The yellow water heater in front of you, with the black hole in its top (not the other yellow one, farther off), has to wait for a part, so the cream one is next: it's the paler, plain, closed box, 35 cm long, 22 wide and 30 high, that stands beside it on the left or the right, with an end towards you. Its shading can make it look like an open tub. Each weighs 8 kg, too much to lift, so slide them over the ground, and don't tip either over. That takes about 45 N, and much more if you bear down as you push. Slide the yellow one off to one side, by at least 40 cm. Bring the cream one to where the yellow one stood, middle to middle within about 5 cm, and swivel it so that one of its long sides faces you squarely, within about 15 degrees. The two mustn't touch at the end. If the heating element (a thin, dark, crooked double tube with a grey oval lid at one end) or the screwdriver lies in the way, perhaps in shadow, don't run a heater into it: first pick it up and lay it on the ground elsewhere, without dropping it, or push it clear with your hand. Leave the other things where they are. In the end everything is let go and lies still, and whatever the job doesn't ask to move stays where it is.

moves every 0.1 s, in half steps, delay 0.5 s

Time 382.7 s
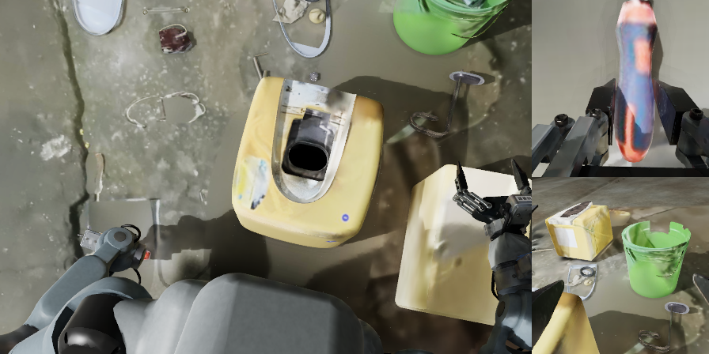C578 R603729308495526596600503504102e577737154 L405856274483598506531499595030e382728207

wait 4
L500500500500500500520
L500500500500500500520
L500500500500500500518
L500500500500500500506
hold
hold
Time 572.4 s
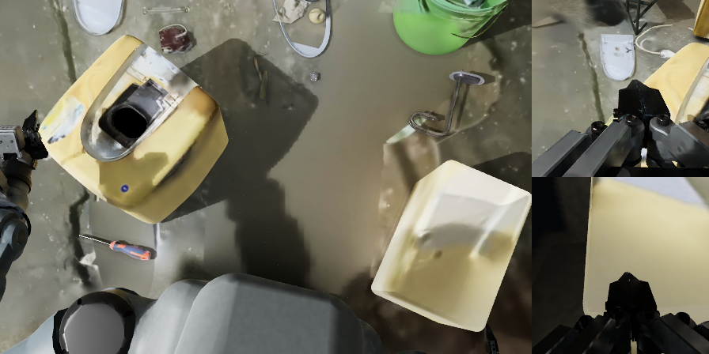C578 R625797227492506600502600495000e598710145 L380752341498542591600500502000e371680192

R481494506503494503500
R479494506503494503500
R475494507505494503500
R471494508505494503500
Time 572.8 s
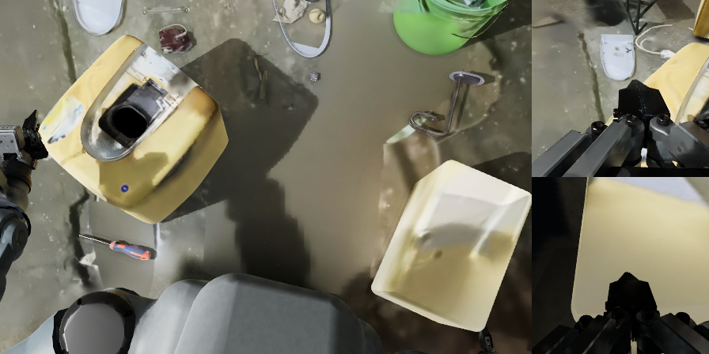C578 R623799229494504600500600496000e595712144 L380752341498542591600500502000e371680192

R467494509505494503500
R465494508505494503500
R461494509505494505500e479512492
R459494508507494504500e475512493
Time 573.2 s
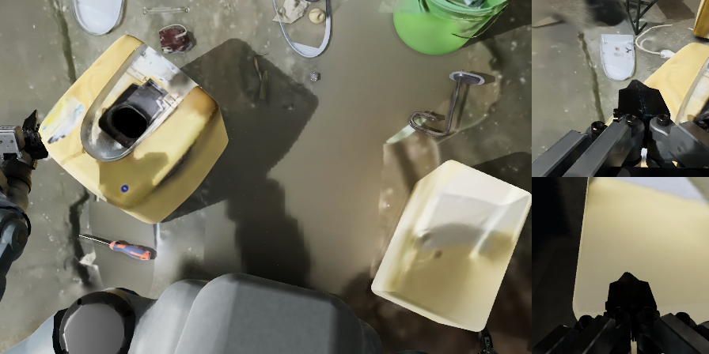C578 R623799229493504600500600496000e594713144 L380752341498542591600500502000e371680192

R459494508507496502500
R461494509507496502500
R459494508507496504500
R457494508507496504500
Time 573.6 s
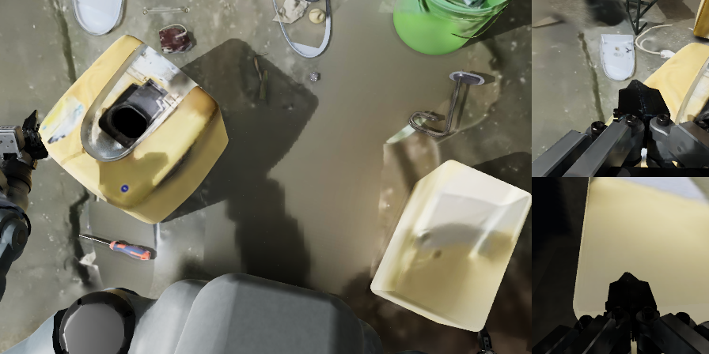C578 R622798229493503600500600497000e593713144 L380752341498542591600500502000e371680192

R453496509505496505500
R449496510505496503500
R448494509503496503500
R448494509503496503500e471502485
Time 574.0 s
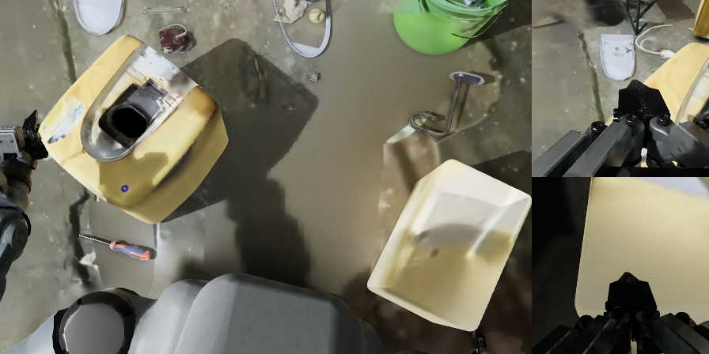C578 R619798229494501600500600499000e590715143 L380752341498542591600500502000e371680192

R448494509503496503500e467504487
R449494510503496503500
R449496510503494503500
R500500500500500500500
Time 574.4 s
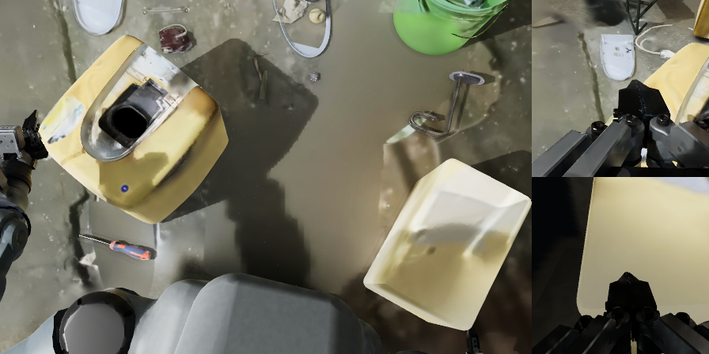C578 R615798229495499600500600501000e587715141 L380752341498542591600500502000e371680192

R500500500
R509500502
R506498500
R506500500
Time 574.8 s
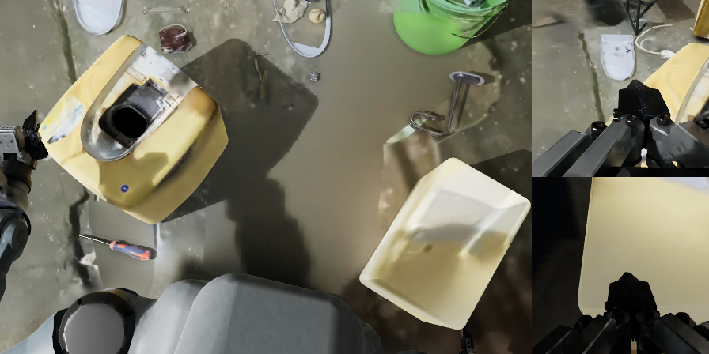C578 R612798229496499600501600501000e584715140 L380752341498542591600500502000e371680192

R504498501
R504498501
R504498501
R504498501
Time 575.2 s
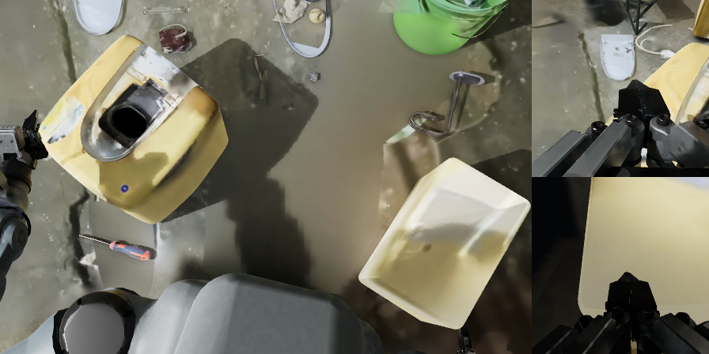C578 R612798229496499600500600501000e584715139 L380752341498542591600500502000e371680192

R493496506
R482494511502500501500
R480494510
R479496508502496501500
R476496509502494501500
R472494510503492503500e485508498
R470494511503494503500e480508495
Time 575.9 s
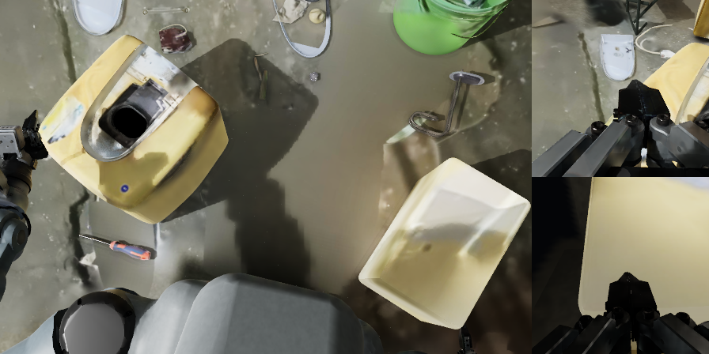C578 R612798229496499600500600501000e584715139 L380752341498542591600500502000e371680192

R468494511
R464494512504498501500
R462494511
R458494512503498503500
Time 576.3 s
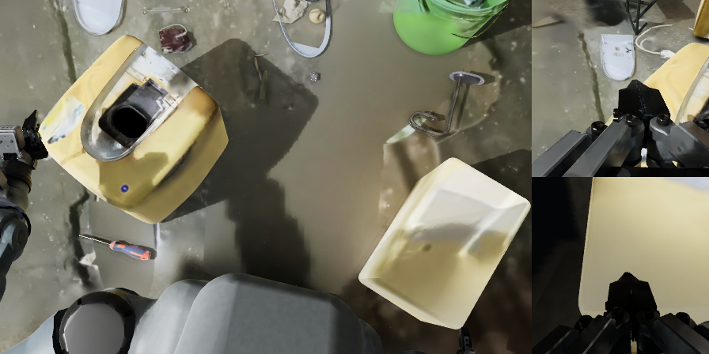C578 R612797230497499600500600501000e583715139 L380752341498542591600500502000e371680192

R458494512503500503500
R456494513
R456494513503498503500
R454494513501498504500e461502488
